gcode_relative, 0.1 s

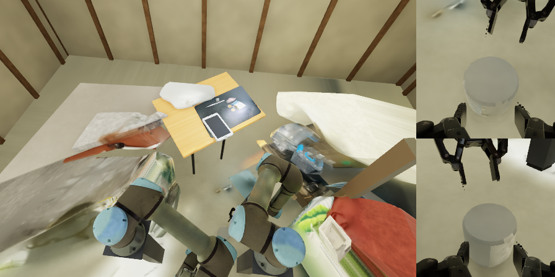R 252 -204 123, -61 50 -61, 63 77 0, 54. L 121 -124 135, 57 -21 -79, -34 -94 0, 58. Camera -139 -29 1760, 56 4 -83, 11 -99 3

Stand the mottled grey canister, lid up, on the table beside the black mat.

T1 G91 G1 X-0.2 Y0.7 Z-4.3 A0.9 B1.1 C0.0 S55.4
T2 G91 G1 X1.6 Y2.2 Z-4.9 A-0.2 B-0.6 C-2.6 S54.6
